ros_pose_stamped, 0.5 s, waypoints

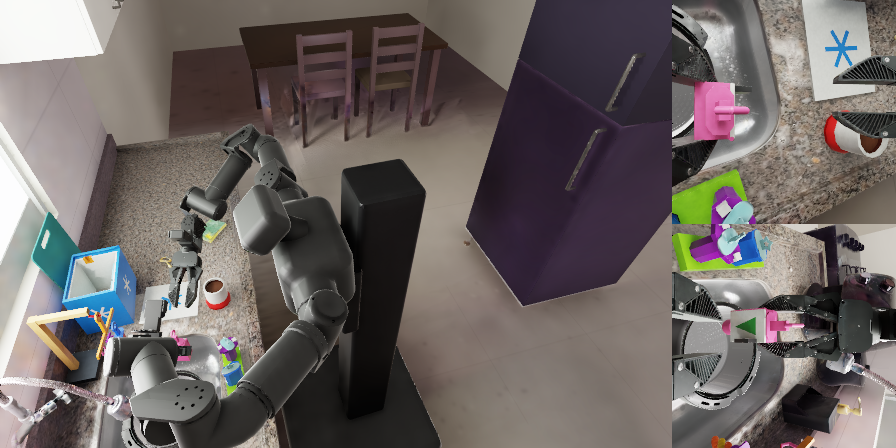R 361 -118 164, 24 87 -42, 97 -26 1, 30. L 373 17 130, -12 -49 -86, -97 25 0, 47. Camera 96 690 1164, -19 -70 -69, -96 26 0
right_pose: {position: {x: 0.3610, y: -0.1178, z: 0.1640}, orientation: {x: -0.668, y: -0.516, z: -0.427, w: 0.325}}
right_gripper: {position: 0.0303}
left_pose: {position: {x: 0.3735, y: 0.0174, z: 0.1300}, orientation: {x: 0.592, y: -0.761, z: 0.163, w: 0.209}}
left_gripper: {position: 0.0469}

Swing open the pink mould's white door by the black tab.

right_pose: {position: {x: 0.3828, y: -0.0338, z: 0.1253}, orientation: {x: -0.670, y: -0.515, z: -0.424, w: 0.326}}
right_gripper: {position: 0.0302}
left_pose: {position: {x: 0.3731, y: 0.0153, z: 0.1303}, orientation: {x: 0.590, y: -0.763, z: 0.161, w: 0.208}}
left_gripper: {position: 0.0012}
